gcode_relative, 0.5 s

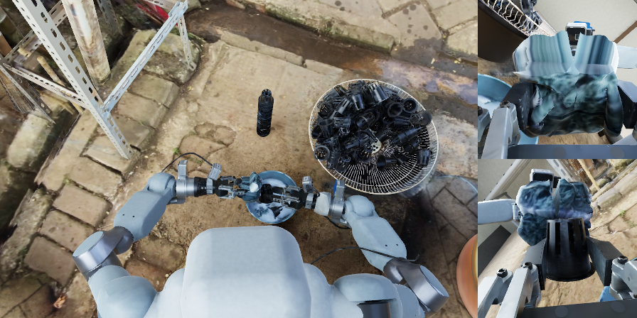R 384 -88 237, 26 96 -6, 74 -24 -62, 40. L 400 -37 254, -4 -100 -1, -70 2 71, 64. Camera -4 2 1545, 36 0 -93, -4 -100 -2

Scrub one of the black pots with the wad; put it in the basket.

T1 G91 G1 X5.6 Y-46.7 Z18.3 A-3.8 B0.7 C0.3 S33.5
T2 G91 G1 X3.1 Y33.8 Z1.4 A1.1 B-8.3 C-2.1 S57.4
